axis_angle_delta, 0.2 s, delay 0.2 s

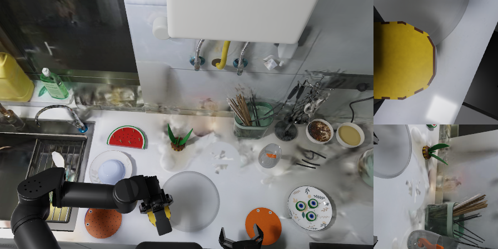R 246 -221 123, 94 15 -30, 16 -99 -1, 107. L 305 72 51, 0 0 -100, -38 92 0, 82. Camera 52 -26 1252, 45 0 -89, 5 -100 2

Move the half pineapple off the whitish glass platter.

left position: -2.3 4.5 -0.3; rotation: 0.01 -0.01 -1.00 10.9; gripper: 4.1
